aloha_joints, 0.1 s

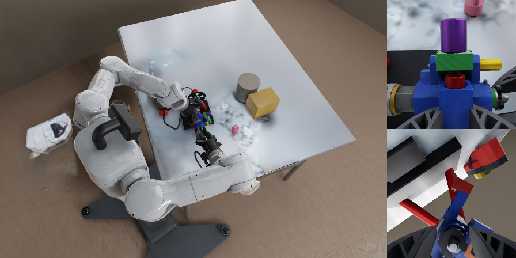R joints 9 -69 -73 -96 -40 40 -44, 402 33 108, 24 95 -22, -77 32 56, 31. L joints -153 39 162 -124 -133 42 73, 410 91 139, 42 -17 -89, -39 -92 -1, 25. Camera -6 -449 1199, 30 41 -86, 81 -59 0
[-2.674, 0.674, 2.820, -2.163, -2.323, 0.729, 1.279, 0.28, 0.163, -1.200, -1.273, -1.679, -0.697, 0.702, -0.769, 0.35]

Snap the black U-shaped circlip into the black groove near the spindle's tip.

[-2.674, 0.674, 2.820, -2.163, -2.323, 0.729, 1.279, 0.00, 0.168, -1.188, -1.280, -1.684, -0.702, 0.703, -0.777, 0.35]
